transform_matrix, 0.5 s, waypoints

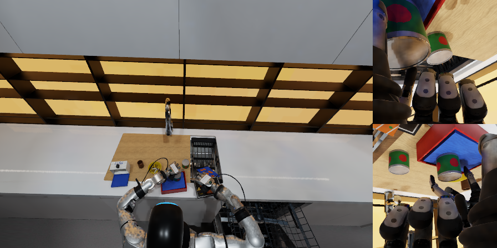R 267 -114 149, 4 52 -85, -75 -55 -37, 57, tips -11 -60 143, -11 -133 145, 3 -82 91, 19 -84 92, 32 -91 84. L 361 1 86, 12 -12 -99, 69 -70 17, 64, tips -9 63 141, -9 143 141, 6 89 85, 19 95 85, 32 100 78. Camera -66 -42 963, 71 -1 -71, 1 -100 3
right matrix: 0.665 -0.746 0.039 0.267 -0.651 -0.554 0.519 -0.114 -0.365 -0.371 -0.854 0.149; gripper: 0.057; thumb: -0.011 -0.060 0.143; index: -0.011 -0.133 0.145; middle: 0.003 -0.082 0.091; ring: 0.019 -0.084 0.092; little: 0.032 -0.091 0.084
left matrix: 0.711 0.693 0.116 0.361 0.703 -0.701 -0.124 0.001 -0.004 0.170 -0.985 0.086; gripper: 0.064; thumb: -0.009 0.063 0.141; index: -0.009 0.143 0.141; middle: 0.006 0.089 0.085; ring: 0.019 0.095 0.085; little: 0.032 0.100 0.078

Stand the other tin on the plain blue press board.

right matrix: 0.507 -0.856 0.098 0.341 -0.826 -0.450 0.340 -0.098 -0.247 -0.253 -0.935 0.118; gripper: 0.067; thumb: -0.012 -0.057 0.143; index: -0.012 -0.136 0.145; little: 0.032 -0.091 0.085
left matrix: 0.712 0.692 0.115 0.359 0.702 -0.702 -0.123 0.003 -0.005 0.168 -0.986 0.092; gripper: 0.068; ring: 0.019 0.095 0.084
